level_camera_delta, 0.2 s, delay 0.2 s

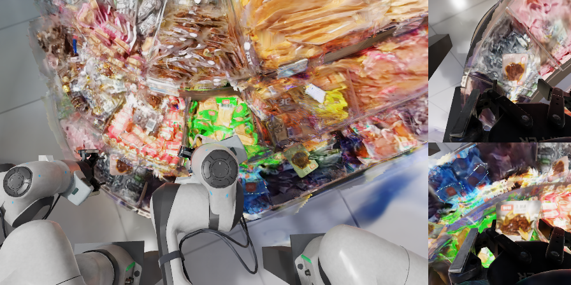R -35 899 220, -14 95 29, -93 -22 29, 81. L -366 1038 209, 22 94 26, -4 -26 96, 78. Camera 1852, 0 96 28, 100 0 0

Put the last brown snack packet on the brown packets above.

R502499498500500499500 L500500500500500500499
